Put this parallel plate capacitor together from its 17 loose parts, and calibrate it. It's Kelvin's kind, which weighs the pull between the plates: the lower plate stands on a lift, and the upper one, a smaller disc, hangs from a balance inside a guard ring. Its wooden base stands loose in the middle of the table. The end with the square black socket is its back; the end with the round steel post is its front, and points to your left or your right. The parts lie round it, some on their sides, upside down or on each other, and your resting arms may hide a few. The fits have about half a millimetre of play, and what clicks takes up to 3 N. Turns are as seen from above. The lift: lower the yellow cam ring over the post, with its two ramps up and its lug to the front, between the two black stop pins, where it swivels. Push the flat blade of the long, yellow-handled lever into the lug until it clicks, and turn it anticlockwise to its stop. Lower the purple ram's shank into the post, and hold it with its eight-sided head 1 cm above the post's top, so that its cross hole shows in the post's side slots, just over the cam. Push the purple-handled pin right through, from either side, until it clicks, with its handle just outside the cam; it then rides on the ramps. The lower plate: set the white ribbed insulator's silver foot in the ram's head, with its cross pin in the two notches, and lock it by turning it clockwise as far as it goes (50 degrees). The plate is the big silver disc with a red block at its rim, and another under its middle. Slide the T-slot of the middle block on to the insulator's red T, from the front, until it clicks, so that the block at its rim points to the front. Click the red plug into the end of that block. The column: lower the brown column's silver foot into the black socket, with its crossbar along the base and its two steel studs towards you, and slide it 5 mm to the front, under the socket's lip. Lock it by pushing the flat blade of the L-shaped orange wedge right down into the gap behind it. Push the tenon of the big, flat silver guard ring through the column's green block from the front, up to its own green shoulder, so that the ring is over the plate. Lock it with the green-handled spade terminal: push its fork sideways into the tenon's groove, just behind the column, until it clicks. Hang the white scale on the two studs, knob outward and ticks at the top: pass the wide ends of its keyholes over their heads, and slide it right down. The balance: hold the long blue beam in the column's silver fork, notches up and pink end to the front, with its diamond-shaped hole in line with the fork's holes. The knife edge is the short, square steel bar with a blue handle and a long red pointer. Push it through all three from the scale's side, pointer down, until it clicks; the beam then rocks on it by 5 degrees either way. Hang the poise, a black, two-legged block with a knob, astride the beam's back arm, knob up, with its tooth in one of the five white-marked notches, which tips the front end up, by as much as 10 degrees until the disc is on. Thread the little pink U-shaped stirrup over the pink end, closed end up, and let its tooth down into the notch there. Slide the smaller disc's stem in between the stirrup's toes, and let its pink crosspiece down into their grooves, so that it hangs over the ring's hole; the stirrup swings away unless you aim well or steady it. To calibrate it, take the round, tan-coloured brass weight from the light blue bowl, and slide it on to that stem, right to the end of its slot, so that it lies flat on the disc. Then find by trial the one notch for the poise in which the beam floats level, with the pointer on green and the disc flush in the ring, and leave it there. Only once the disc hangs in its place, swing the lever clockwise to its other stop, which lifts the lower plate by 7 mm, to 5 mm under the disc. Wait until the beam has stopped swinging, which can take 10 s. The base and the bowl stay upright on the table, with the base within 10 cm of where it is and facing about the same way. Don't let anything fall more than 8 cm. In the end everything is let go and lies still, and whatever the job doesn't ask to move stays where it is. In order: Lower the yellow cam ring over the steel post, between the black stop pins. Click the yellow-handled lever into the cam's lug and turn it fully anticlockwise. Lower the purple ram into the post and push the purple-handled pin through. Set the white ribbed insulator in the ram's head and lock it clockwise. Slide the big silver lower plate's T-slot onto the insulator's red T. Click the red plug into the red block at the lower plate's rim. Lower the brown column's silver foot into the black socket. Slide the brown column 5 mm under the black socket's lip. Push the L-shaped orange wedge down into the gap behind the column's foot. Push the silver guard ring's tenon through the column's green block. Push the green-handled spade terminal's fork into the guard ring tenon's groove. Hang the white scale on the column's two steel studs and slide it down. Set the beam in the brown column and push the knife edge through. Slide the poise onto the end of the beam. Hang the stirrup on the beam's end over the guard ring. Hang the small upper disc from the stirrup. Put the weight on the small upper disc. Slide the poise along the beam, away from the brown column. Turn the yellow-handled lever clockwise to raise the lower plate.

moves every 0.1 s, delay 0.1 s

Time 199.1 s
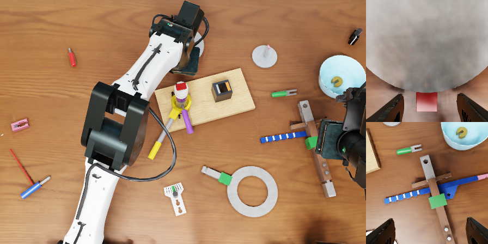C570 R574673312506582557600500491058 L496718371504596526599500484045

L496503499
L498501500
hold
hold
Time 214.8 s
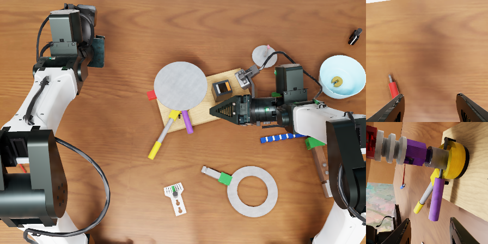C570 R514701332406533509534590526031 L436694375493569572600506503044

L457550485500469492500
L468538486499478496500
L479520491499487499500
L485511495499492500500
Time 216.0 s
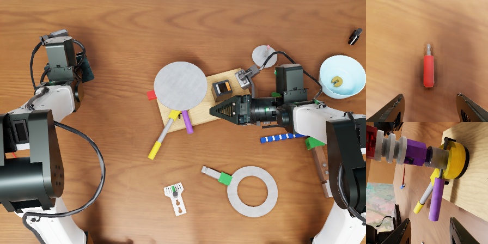C570 R514701332406533509534590526031 L425709371478570568595499531044

hold
hold
hold
L501499502
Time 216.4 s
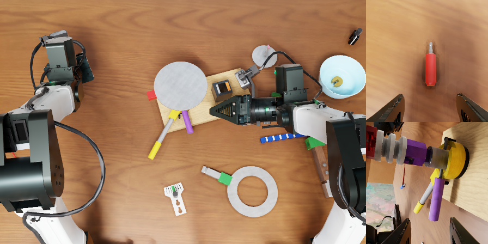C570 R514701332406533509534590526031 L425709370478571567595500532044

L500499502
L500498502
L500497502
L500497502
L500497502
L499502506
L497507509
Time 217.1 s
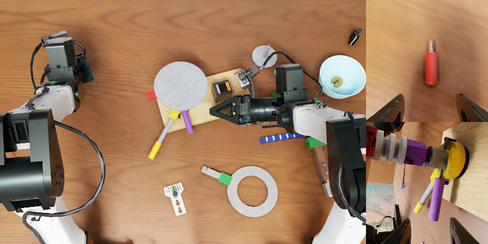C570 R514701332406533509534590526031 L425710370478571567595500532044

L495512514
L495514517
L495512518
L496510518
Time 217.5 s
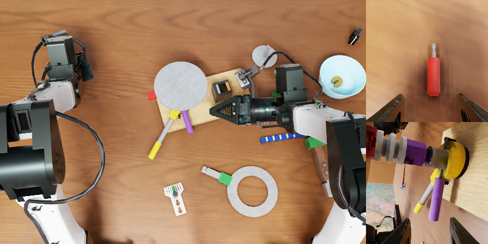C570 R514701332406533509534590526031 L423715375477572566594500533044

L497507515503501500500
L498506514
L499504510
L499502509
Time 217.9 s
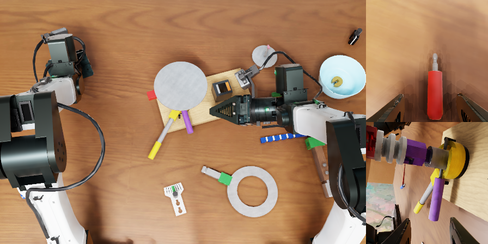C570 R514701332406533509534590526031 L421718378477571566594500533044

L499500507
L500498506
L501498504
L501498504
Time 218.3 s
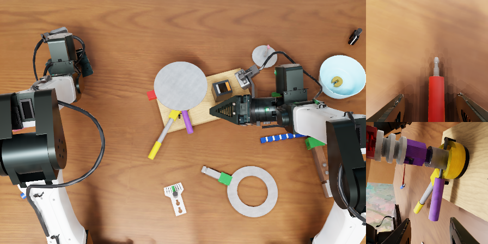C570 R514701332406533509534590526031 L421719379477571567594500534044

L501498504
L501498504
L501499503
hold
hold
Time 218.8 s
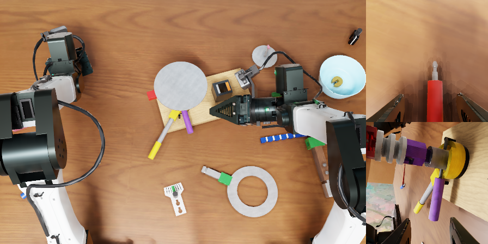C570 R514701332406533509534590526031 L421718380477570567594499533044

hold
hold
hold
L500500500500500500460
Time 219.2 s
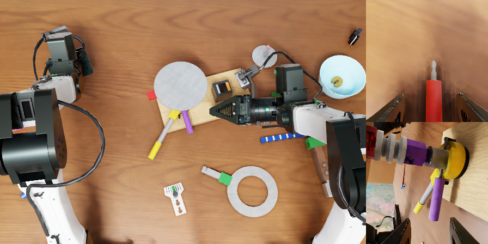C570 R514701332406533509534590526031 L421718380477570568595499532044

L500500500500500500460
L500500500500500500480
L500500500500500500489
L500499500500500500489
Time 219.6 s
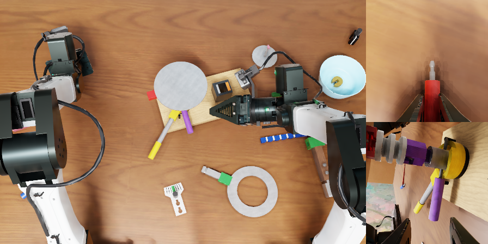C570 R514701332406533509534590526031 L421718380477570568595499532013

L500499500500500500489
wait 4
L500498500
L501497500
L501492500500501500490
L502487500
L507477498499508502490
L512466497499514504490
L525457489497528506490
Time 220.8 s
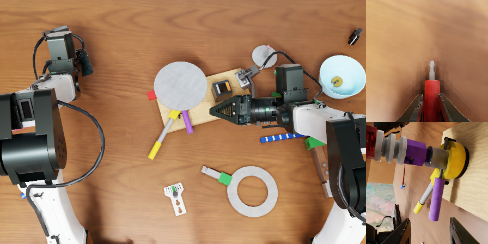C570 R514701332406533509534590526031 L423717378482574565597502524013

L535450484496540508490
L547451470496554509490
L557457459496564509490
L563465448499568505490
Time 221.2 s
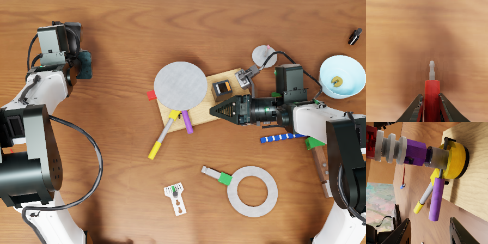C570 R514701332406533509534590526031 L435704368509580559596508474013

L565471442501569501490
L562473440505564496490
L558472442508559492490
L551471446510550488490
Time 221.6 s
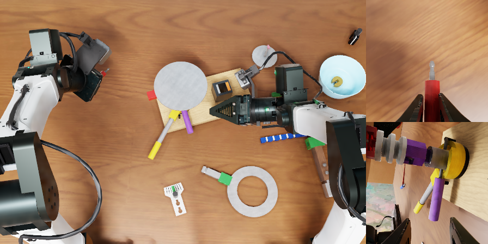C570 R514701332406533509534590526031 L451697349544581539564502423013

L545471450510544486490
L539474457509534486490
L534476465508526487490
L528480475506517490490
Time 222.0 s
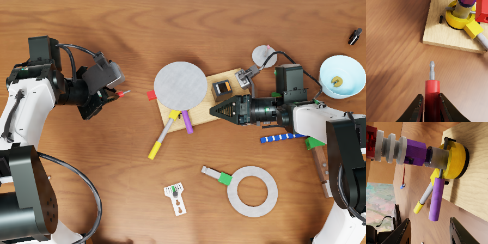C570 R514701332406533509534590526031 L460691338564573524536499407013

L524486481504511492490
L519490486502506494490
L519493488500504496490
L517494489500503497490
